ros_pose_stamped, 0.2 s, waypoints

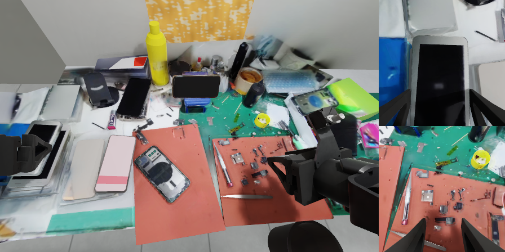R 465 -220 117, 59 15 -79, 24 -97 -1, 41. L 524 310 74, 52 -1 -85, -4 -100 -1, 68. Camera 364 -4 422, 52 -9 -85, -6 -100 7
right_pose: {position: {x: 0.4650, y: -0.2196, z: 0.1170}, orientation: {x: -0.940, y: -0.111, z: -0.320, w: 0.041}}
right_gripper: {position: 0.0413}
left_pose: {position: {x: 0.5238, y: 0.3103, z: 0.0735}, orientation: {x: 0.963, y: -0.018, z: 0.270, w: 0.000}}
left_gripper: {position: 0.0682}

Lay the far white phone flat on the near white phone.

right_gripper: {position: 0.0420}
left_pose: {position: {x: 0.5195, y: 0.3104, z: 0.0661}, orientation: {x: 0.961, y: -0.011, z: 0.278, w: 0.001}}
left_gripper: {position: 0.0574}
